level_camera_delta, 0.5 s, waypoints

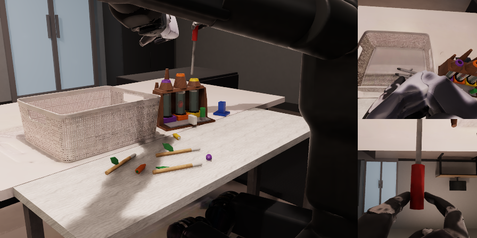R 56 34 1232, -62 50 60, -69 1 -72, 17, tips 6 97 169, 8 139 178, -12 101 122, -23 102 122, -37 101 124. L -77 63 947, -52 61 60, 71 -8 70, 38, tips 29 104 164, 31 166 168, 30 111 106, 50 114 101, 65 118 97. Camera 357, 0 28 96, 100 0 0

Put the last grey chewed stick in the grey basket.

R502502501499499499483t500500500i500499500 L512491493503508512507t500501500i500500500
